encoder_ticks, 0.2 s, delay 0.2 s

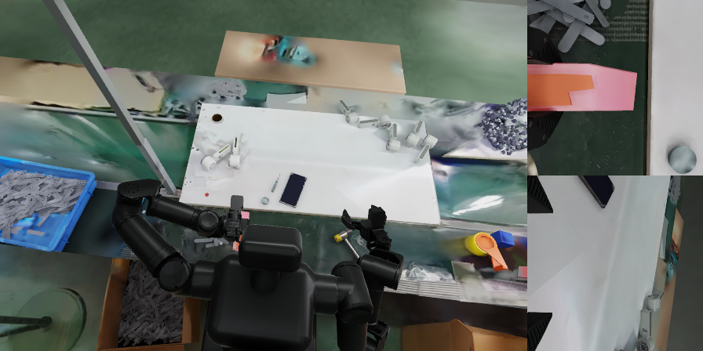R joints 27 -11 -35 -156 -4 68 42, 382 -353 123, 81 18 -56, 25 -97 5, 108. L joints 86 125 55 -148 145 -13 74, 255 115 19, 11 0 -99, 2 -100 0, 49. Camera -113 2 1251, 47 3 -88, 9 -100 1
2353,1926,1647,273,1997,2819,2526,108,3025,3475,2679,366,3697,1903,2892,49

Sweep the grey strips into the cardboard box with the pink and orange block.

2353,1926,1647,273,1997,2819,2526,108,3035,3478,2670,374,3684,1899,2885,35
